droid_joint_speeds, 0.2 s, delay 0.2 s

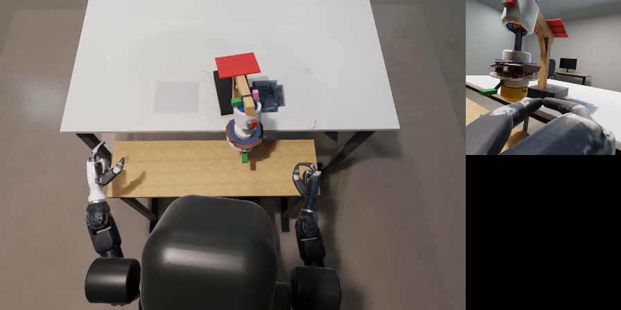R joints 8 -19 11 -10 14 -9 -24, 389 -247 97, 74 65 20, 64 -76 11, 0, tips -2 99 165, 6 127 168, -6 102 117, -26 105 118, -44 107 116. L joints 6 15 28 -11 -13 0 -11, 384 369 143, 78 -59 22, 57 81 15, 76, tips -6 61 181, -5 152 188, 9 98 122, 27 101 123, 45 104 119. Camera 12 -37 1085, 37 1 -93, 4 -100 0

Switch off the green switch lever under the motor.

[0.04, -0.23, -0.28, -0.02, 0.21, 0.00, 0.16, 1.00, 0.000, 0.000, 0.000, 0.000, 0.000, 0.000, 0.000, 0.000, 0.000, 0.000, 0.000, 0.000, 0.000, 0.000, 0.000, 0.00, 0.00, 0.00, 0.00, 0.00, 0.00, 0.00, 0.13, 0.000, 0.000, 0.000, 0.000, 0.000, 0.000, 0.000, 0.000, 0.000, 0.000, 0.000, 0.000, 0.000, 0.000, 0.000]
